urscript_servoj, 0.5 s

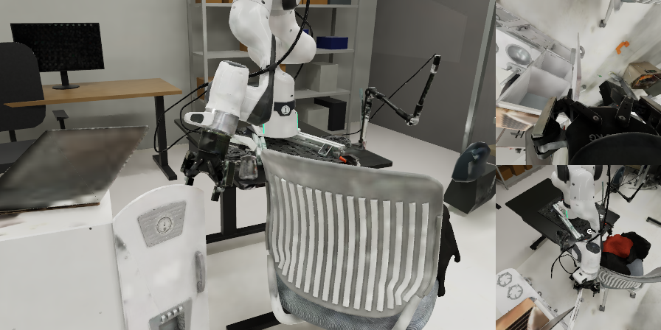R joints -32 39 -9 -110 -20 172 38, 457 550 209, 35 23 -91, -55 84 0, 88. Camera 662 1463 639, -32 -88 -35, -94 34 0
servoj([-0.5628, 0.6758, -0.1490, -1.9195, -0.3435, 2.9981, 0.6658])
rq_move(0)

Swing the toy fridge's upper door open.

servoj([-0.6022, 0.6506, -0.0865, -1.9231, -0.3413, 2.9529, 0.6075])
